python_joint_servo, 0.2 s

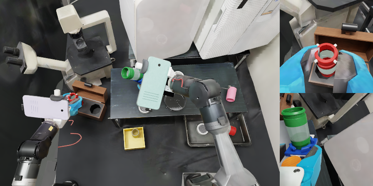R joints 16 83 -91 25 60 64, 398 -77 279, 58 49 -65, 81 -30 50, 63. L joints -5 61 -51 -3 31 144, 379 241 151, 82 -16 -56, -18 -98 1, 33. Camera 57 -44 910, 40 -2 -92, -5 -100 0
right.servo_j([0.277, 1.457, -1.593, 0.445, 1.046, 1.113])
right.gripper.move(0.063)
left.servo_j([-0.079, 1.073, -0.887, -0.054, 0.548, 2.511])
left.gripper.move(0.033)

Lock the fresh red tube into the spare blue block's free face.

right.servo_j([0.272, 1.462, -1.605, 0.456, 1.051, 1.109])
right.gripper.move(0.022)
left.servo_j([-0.179, 1.061, -1.007, 0.032, 0.669, 2.416])
left.gripper.move(0.000)
